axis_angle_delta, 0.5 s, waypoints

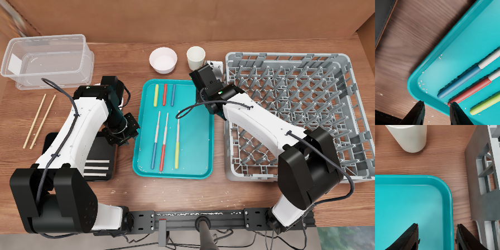R 445 -52 129, 63 -6 -77, -8 -100 2, 30. L 262 228 117, -15 -9 -98, 57 -82 -1, 23. Camera 70 35 793, 33 0 -94, -2 -100 -1

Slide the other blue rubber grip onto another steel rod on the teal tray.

right position: 2.6 11.3 -5.0; rotation: 0.32 -0.73 -0.60 1.7; gripper: 3.1
left position: -4.2 16.8 -1.4; rotation: -0.01 0.02 1.00 37.3
